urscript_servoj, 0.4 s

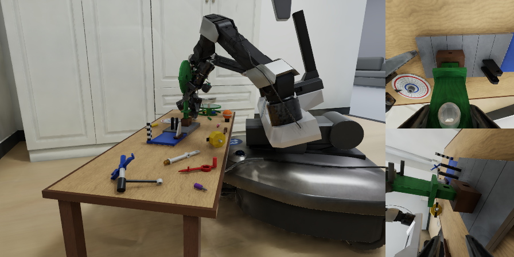R joints 6 144 -87 40 68 -40, 318 -133 363, -26 92 -30, 29 -22 -93, 31. L joints -60 137 -107 24 39 141, 350 -64 446, 54 -6 -84, 11 99 0, 44. Camera 76 1048 600, 21 -95 -25, -98 -21 0
servoj([0.1114, 2.5181, -1.5238, 0.7036, 1.1785, -0.7059]) # right
rq_move(171) # right
servoj([-1.0416, 2.3947, -1.8723, 0.4226, 0.6794, 2.4677]) # left
rq_move(136) # left

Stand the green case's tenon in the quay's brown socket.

rq_move(173) # right
servoj([-1.0448, 2.3984, -1.8870, 0.4473, 0.6862, 2.4514]) # left
rq_move(255) # left
